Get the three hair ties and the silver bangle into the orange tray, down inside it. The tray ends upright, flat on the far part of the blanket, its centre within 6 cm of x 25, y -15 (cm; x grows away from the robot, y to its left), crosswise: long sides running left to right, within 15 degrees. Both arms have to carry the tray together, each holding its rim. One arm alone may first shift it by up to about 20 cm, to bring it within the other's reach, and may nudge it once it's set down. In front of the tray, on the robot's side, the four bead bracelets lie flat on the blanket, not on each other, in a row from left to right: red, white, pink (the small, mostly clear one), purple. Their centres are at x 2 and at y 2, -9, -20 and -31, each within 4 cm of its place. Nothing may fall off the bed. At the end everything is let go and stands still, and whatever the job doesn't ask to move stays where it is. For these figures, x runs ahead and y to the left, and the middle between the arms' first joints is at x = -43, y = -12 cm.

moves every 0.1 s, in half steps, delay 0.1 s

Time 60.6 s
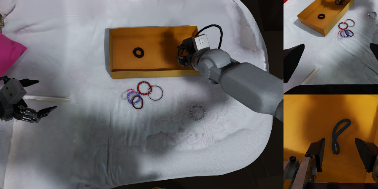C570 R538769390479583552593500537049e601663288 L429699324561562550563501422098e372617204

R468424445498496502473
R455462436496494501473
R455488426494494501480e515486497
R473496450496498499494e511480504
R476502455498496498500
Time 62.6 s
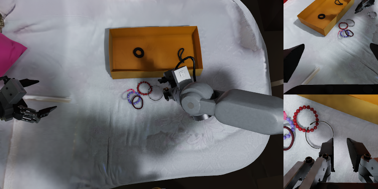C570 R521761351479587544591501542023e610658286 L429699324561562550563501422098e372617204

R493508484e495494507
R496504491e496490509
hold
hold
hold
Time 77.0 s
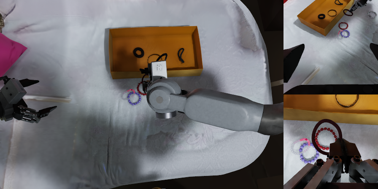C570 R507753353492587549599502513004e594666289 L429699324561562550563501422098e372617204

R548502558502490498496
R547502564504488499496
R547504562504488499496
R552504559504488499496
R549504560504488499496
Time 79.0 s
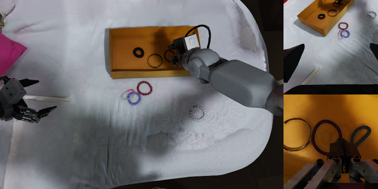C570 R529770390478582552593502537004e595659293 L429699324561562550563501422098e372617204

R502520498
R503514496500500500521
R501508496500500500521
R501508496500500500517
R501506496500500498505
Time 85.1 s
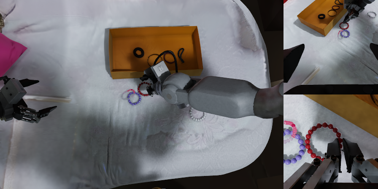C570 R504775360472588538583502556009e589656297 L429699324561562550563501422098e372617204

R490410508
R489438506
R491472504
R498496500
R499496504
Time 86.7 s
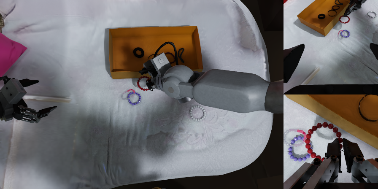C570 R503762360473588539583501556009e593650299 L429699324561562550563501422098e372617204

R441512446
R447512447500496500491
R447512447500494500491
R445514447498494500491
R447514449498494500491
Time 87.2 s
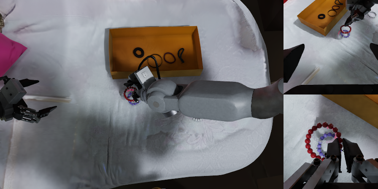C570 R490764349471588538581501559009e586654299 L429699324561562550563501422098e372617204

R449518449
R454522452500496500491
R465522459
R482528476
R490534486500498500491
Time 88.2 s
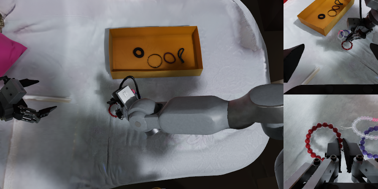C570 R476772337468587537578502562009e575662297 L429699324561562550563501422098e372617204

R501520494
R500518498
R498516498
R499512496500500500514
R503510494500500498510
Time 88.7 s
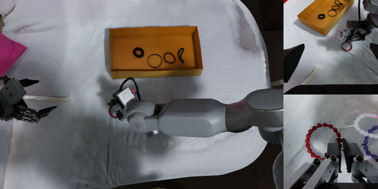C570 R476776337468587537578502562010e575665295 L429699324561562550563501422098e372617204

R503508494500500498508
R501506496
R503506496
R503506496
R503504496
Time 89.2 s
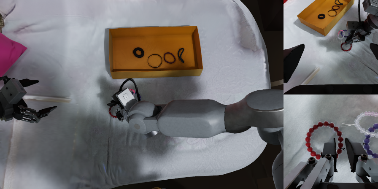C570 R476777337469588537578501562018e574666295 L429699324561562550563501422098e372617204

hold
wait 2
R500484500
R500466500
R504440511
R508420520
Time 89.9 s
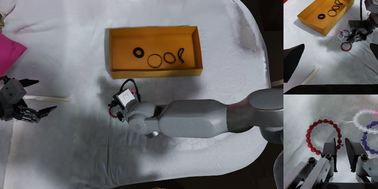C570 R477774336470588537578501562018e576664295 L429699324561562550563501422098e372617204

R510442522500502502500
R503472515
R504490509
R508490512
R508488514
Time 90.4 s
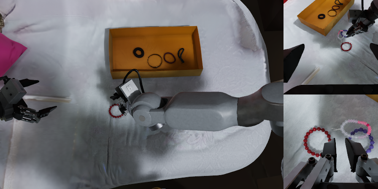C570 R480766340470588537579501562018e580660297 L429699324561562550563501422098e372617204

R502492509
R497492506
R495494503
R495494503
R495494503
R495494503
R498496502
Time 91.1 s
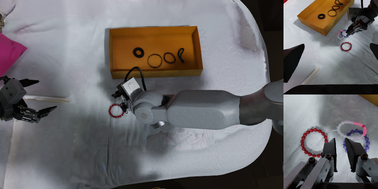C570 R481765341470588537579501562018e581659298 L429699324561562550563501422098e372617204

hold
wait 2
R494518509500508500500
R488540518500514500500
R486554520500514500500
R492556521500512500500
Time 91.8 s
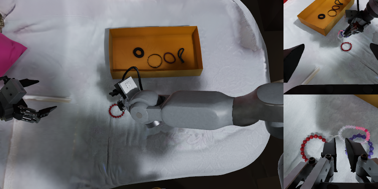C570 R478767343471588538581502558018e578661297 L429699324561562550563501422098e372617204

R494546521500508500500
R496542520
R502524513e486520487
R506514503e498516489
R505506497500502498482
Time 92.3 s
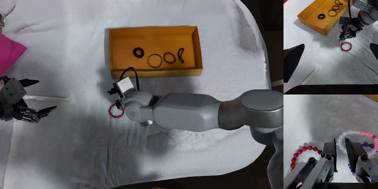C570 R476777347472587540584502554018e571666295 L429699324561562550563501422098e372617204

R504504499500502498482
R501504496500500500489
R501504496500500500492
R502504498500500500492
R502504498500500500492
R502482498
R502458498
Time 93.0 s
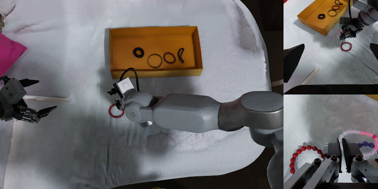C570 R477777347473588540585502553008e571667294 L429699324561562550563501422098e372617204

R497430504
R491412506
R491440504
R491474502
R500496500
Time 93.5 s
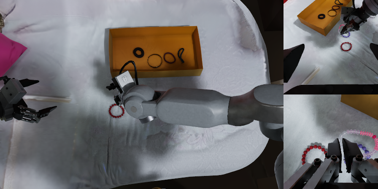C570 R476764347473588540585502553008e576663297 L429699324561562550563501422098e372617204

R502496502
hold
R500498502
R500498502
hold
R524500492
R548502483
R567506478
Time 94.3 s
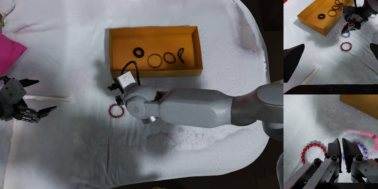C570 R480764346473587540585502553008e579662296 L429699324561562550563501422098e372617204

R567506472
R567506468
R542506473
R540506473
R552504471
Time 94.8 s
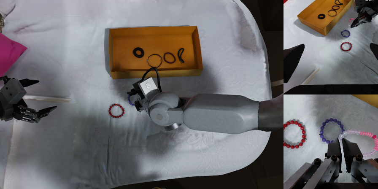C570 R495764342473587541585501553008e593660293 L429699324561562550563501422098e372617204

R571508469
R543508476
R539508475
R554508472
R567512470
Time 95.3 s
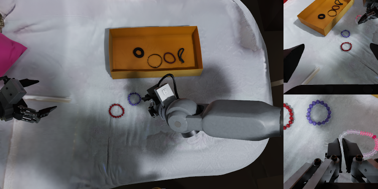C570 R508765337473587541585501553008e604658289 L429699324561562550563501422098e372617204

R546522474
R528530481e519514477
R523532484e512518480
R520526490
R511520498
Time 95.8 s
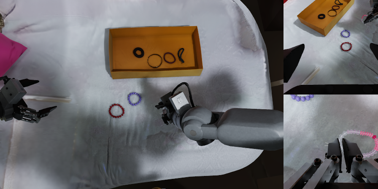C570 R518770332473588540584502554008e612658284 L429699324561562550563501422098e372617204

R504520499
R505522497
R501522496
R503522496
R503520496
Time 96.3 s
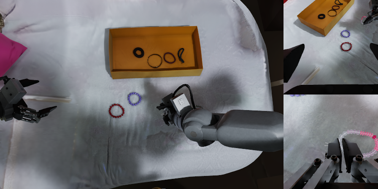C570 R519774333473587540585502553008e612659283 L429699324561562550563501422098e372617204

R503516496
R501512496500500500517
R501508496500500500517
R501506494498500500514
R501504496
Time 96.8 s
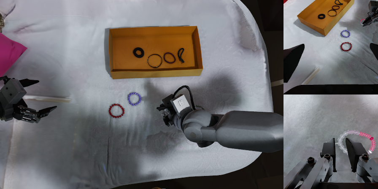C570 R519776333473587541585501553019e611660283 L429699324561562550563501422098e372617204

R501504496
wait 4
R502474498
R504446499
R528438503502502500500
R548448505504504501500
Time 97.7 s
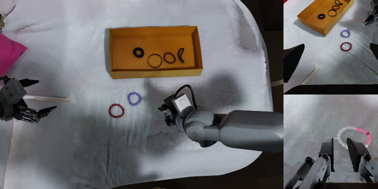C570 R521773331474588539585502553023e613658283 L429699324561562550563501422098e372617204

R565462498502506500500e559474460
R535474499e536488472
R537488497
R552496494500504502500
R578500495500508498500
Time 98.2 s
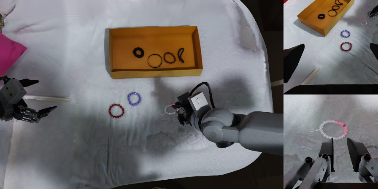C570 R534765331474588541586502550023e624652276 L429699324561562550563501422098e372617204

R550500493
R549500491500502500500
R554498494500504502500e532488461
R562502496e532490459
R544498496500504500500
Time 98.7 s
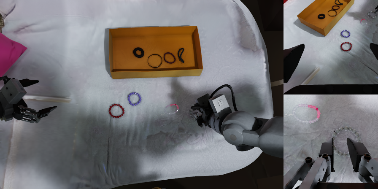C570 R548765329476588542588501547023e632648268 L429699324561562550563501422098e372617204

R531496500
R522496500
R522496502
R520498500502502500500
R516498499
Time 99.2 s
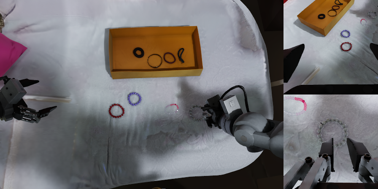C570 R557766329477588542589502545023e637645263 L429699324561562550563501422098e372617204

R515500497
R515498499
R515498499500502500500
R512498500
R506498501
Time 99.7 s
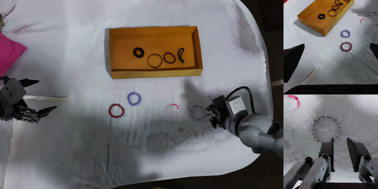C570 R561766328478588542590501544023e638644262 L429699324561562550563501422098e372617204

R500500500
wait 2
R496520509
R490540520
R491550525
R495550526
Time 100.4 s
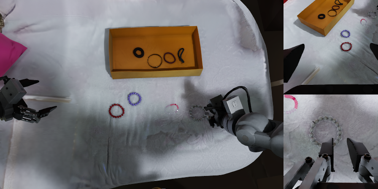C570 R559770331477588543590502544023e636647264 L429699324561562550563501422098e372617204

R498544522
R496538520
R500522512
R503508505e497512495
R504502501500502500477e502508492
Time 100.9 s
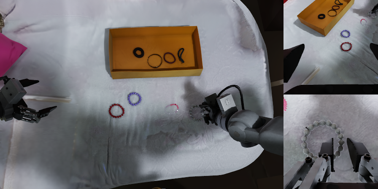C570 R557778335477588543590502544023e631652268 L429699324561562550563501422098e372617204

R504502501500502500477
R504502501500500498485
R504500503500500498491
R504500503500500500491
R502500500500500500491
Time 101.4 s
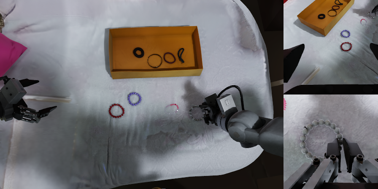C570 R557779335478588543590502544010e631653267 L429699324561562550563501422098e372617204

R502478500
R502456500
R495428505
R487414506
R487442506
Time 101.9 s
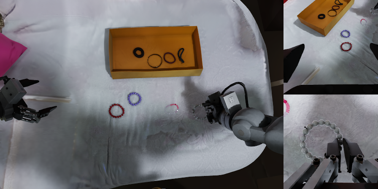C570 R559770334479588542590501543010e634649265 L429699324561562550563501422098e372617204

R487474504
R492494498
R494496501
R494496501
R496496501
R496496501
R496496501
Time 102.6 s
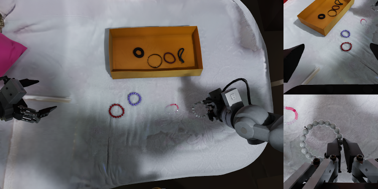C570 R558765334478588543590501544010e636646264 L429699324561562550563501422098e372617204

hold
hold
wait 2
R477500502
R455500501
R431502501
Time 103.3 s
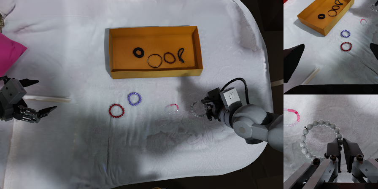C570 R555765335478588543590501543010e634647266 L429699324561562550563501422098e372617204

R427504498
R425506496
R431506499
R429506498
R431506499e456542518
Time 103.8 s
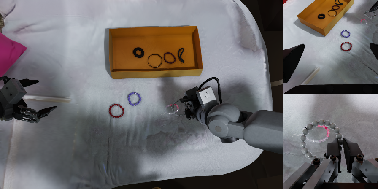C570 R539765336478587543590502544010e626654273 L429699324561562550563501422098e372617204

R429506498e454542518
R429506498
R429504498
R431508499
R435512500
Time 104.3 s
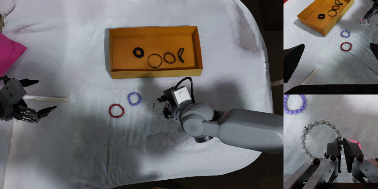C570 R518765336477587543590502544010e613663279 L429699324561562550563501422098e372617204

R449512498
R467524500
R478532500
R482534499
R489528496
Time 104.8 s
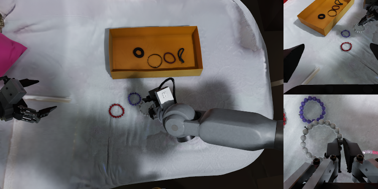C570 R508768337477587543590502544010e604668282 L429699324561562550563501422098e372617204

R497526495
R501524494
R501524494
R501524494
R501522494
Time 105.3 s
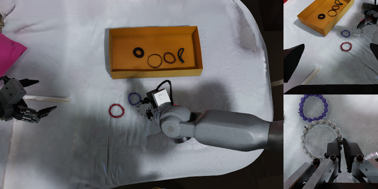C570 R506773337477587543590502544010e600670282 L429699324561562550563501422098e372617204

R503524494
R501516494
R503512494500500498515
R501508494500500498515
R501508494498500500512
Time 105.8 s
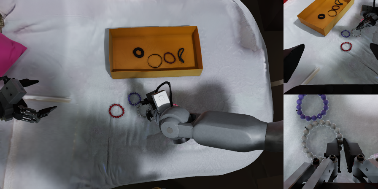C570 R506775337478587543590502544015e599671282 L429699324561562550563501422098e372617204

R503508494
R503506496
R503504496
R503504496
R500502498
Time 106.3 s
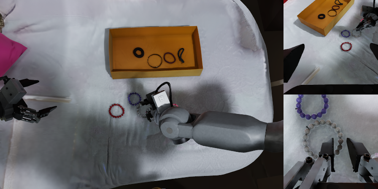C570 R506776336478588543590502544022e599671282 L429699324561562550563501422098e372617204

R500502498
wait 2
R500478500
R498458502
R475432524502490500500
R453420544504480503500
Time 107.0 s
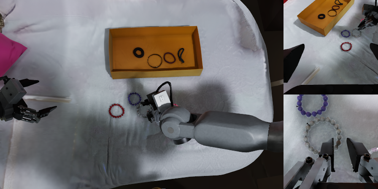C570 R506772335478588541589501545022e600670282 L429699324561562550563501422098e372617204

R457442543504484503500
R475472526502492500500
R486494511500494500500
R489494516e489472526
R489494516502494500500e488468530
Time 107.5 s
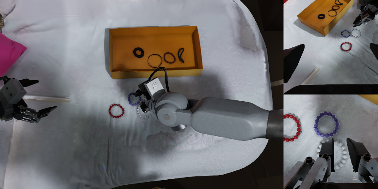C570 R499764341473588539585502553022e598666287 L429699324561562550563501422098e372617204

R488492518502494498500
R496496511
R497496506
R499498504
R499498504
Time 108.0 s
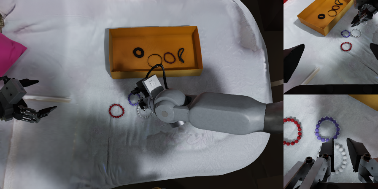C570 R497764343473588539583501556022e596662291 L429699324561562550563501422098e372617204

R499496504
R497496504
R498496502
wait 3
R494520509
R489540516500498502500
R490554520
R496558520
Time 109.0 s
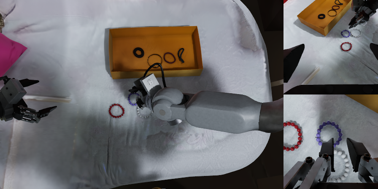C570 R495767346471587539582502557022e593663292 L429699324561562550563501422098e372617204

R495548517
R497542516
R500526510e483500505
R504514503e493496505
R504502503502500498477
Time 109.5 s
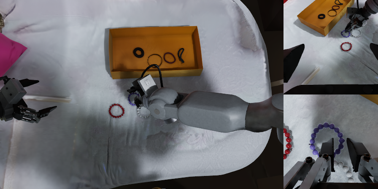C570 R493776349471588538582502557022e587665292 L429699324561562550563501422098e372617204

R504500503502500500477
R502500502500500500486
R500502500500500500491
R500500500500500500491
R500500500500500500491
R502478500
R502456500
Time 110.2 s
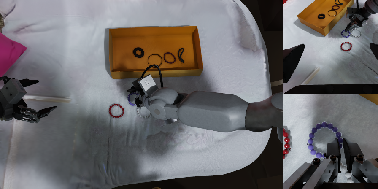C570 R494776349472588539582502557010e587665293 L429699324561562550563501422098e372617204

R497430504
R494416501
R492444500
R492478500
hold
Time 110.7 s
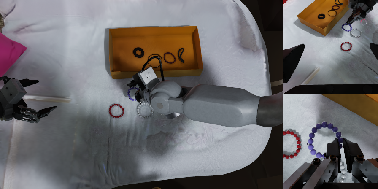C570 R494763349472588539582502557010e592659294 L429699324561562550563501422098e372617204

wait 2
R523502494
R547504491
R569506491
R570506487
R572506487
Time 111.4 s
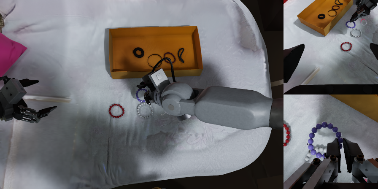C570 R504764348472588539583502556010e600658292 L429699324561562550563501422098e372617204

R542504492
R542502492e529476496
R553500490e539472489
R579506491
R546504495
